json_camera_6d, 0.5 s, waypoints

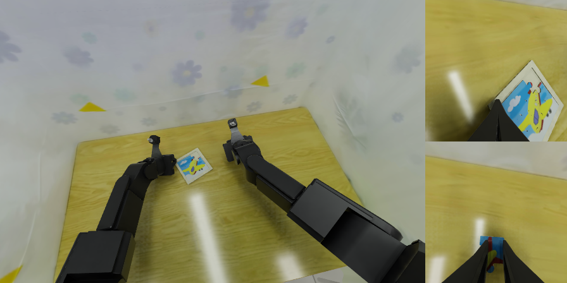R 81 9 726, -12 -18 98, 95 -31 6, 17. L -145 74 718, 41 -11 91, 90 -11 -42, 0. Base. Camera 678, 1 -50 -87
{"right": {"position": [0.081, 0.009, 0.726], "rotation": [-0.293, -0.934, -0.206, 0.948, -0.311, 0.061], "gripper": 0.017}, "left": {"position": [-0.145, 0.074, 0.718], "rotation": [-0.142, -0.988, -0.057, 0.903, -0.105, -0.418], "gripper": 0.000}, "base": [0.000, 0.000, 0.000]}

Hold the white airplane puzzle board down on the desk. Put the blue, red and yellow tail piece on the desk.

{"right": {"position": [0.168, 0.000, 0.737], "rotation": [-0.086, -0.974, -0.210, 0.994, -0.099, 0.053], "gripper": 0.014}, "left": {"position": [-0.144, 0.072, 0.696], "rotation": [0.185, -0.971, -0.150, 0.859, 0.234, -0.456], "gripper": 0.018}, "base": [0.000, 0.000, -0.001]}
